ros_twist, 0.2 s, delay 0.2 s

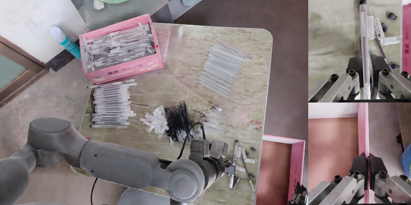R 137 -443 -83, 65 -10 -75, -15 -99 0, 6. L 188 -229 16, 15 -41 -90, -14 -91 39, 9. Camera 160 -185 863, 25 26 -93, 7 -97 -25

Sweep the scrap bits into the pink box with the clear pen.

right_twist: {linear: {x: 0.000, y: 0.000, z: 0.000}, angular: {x: 0.00, y: 0.00, z: 0.00}}
right_gripper: {position: 0.000}
left_twist: {linear: {x: -0.013, y: -0.095, z: -0.001}, angular: {x: -0.29, y: 0.03, z: 0.00}}
left_gripper: {position: 0.000}
